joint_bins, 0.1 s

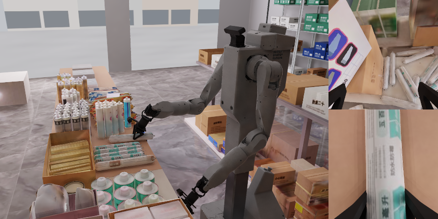R joints -29 -8 24 76 -65 -52 -58, 747 -125 29, 54 -10 -84, -18 -98 0, 42. L joints 3 5 0 -54 -3 7 -3, 592 302 -298, 77 12 -63, 1 -99 -17, 89. Torso joints -107. Base. Camera 1144 1633 874, -31 -89 -34, -95 33 0

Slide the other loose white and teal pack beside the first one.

125 128 130 123 128 128 131 105 128 128 128 128 128 128 128 253 128 128 128 128
